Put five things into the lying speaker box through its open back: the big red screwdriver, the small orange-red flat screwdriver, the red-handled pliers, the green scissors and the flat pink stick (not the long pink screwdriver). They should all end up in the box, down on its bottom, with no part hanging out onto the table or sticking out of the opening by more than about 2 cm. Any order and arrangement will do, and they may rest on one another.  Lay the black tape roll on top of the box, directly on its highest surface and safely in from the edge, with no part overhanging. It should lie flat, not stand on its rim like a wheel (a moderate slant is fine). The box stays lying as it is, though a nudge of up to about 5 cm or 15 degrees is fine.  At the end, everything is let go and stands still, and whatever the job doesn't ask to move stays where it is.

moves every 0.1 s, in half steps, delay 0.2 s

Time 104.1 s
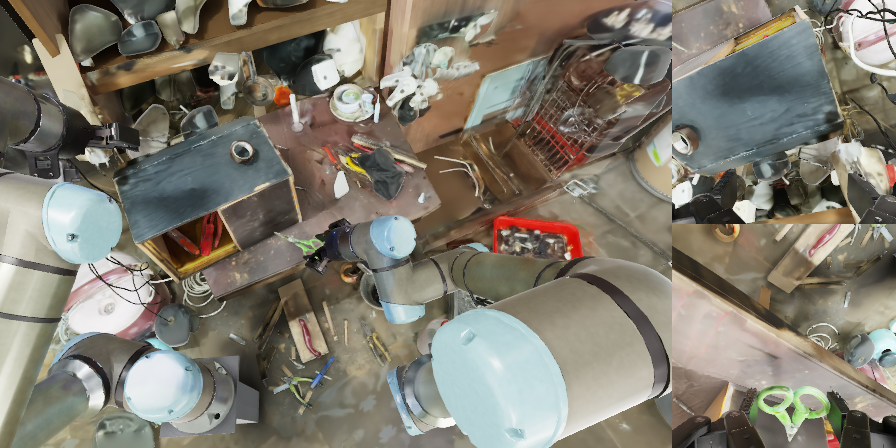C562 R477719350445579528456501410059 L398637363497587549400501493087

R355514413501466506490
R408512437501478504490
R459506468500490502490
R489502492
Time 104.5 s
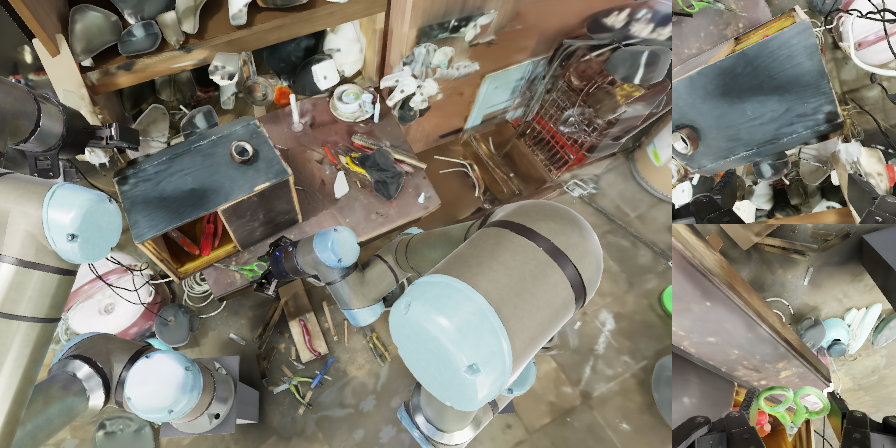C562 R445721334436576512481500402059 L398637363497587549400501493087

hold
hold
hold
R489500506502510500490
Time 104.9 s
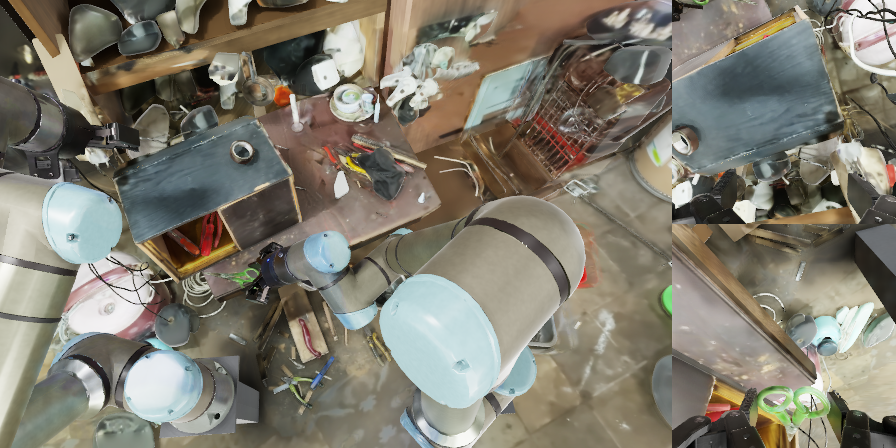C562 R444721333436576511482499402059 L398637363497587549400501493087

R477502512500518500490
R469504515500526500490
R476504512500520500490
R476504510500522500490
R475504514500522500490
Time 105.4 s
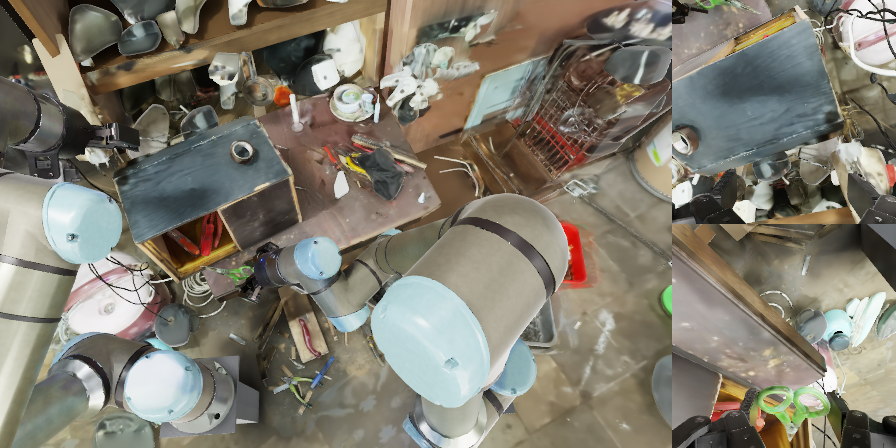C562 R440721335437575519471500404059 L398637363497587549400501493087

R469504515500526500490
R476504512500520500490
R476504512500520500490
R476504512500522500490
